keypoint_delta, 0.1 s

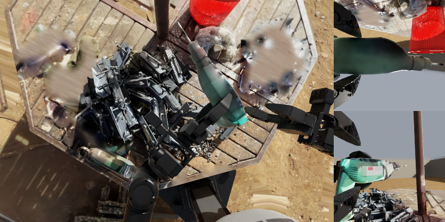R 256 447 30, -93 -4 37, -5 100 -2, 92. L 181 457 59, 67 2 74, 2 -100 2, 83. Camera 752, 3 100 3, 100 -3 0

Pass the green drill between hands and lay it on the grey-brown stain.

R501500499499502499500502498 L509493498501538498504456500
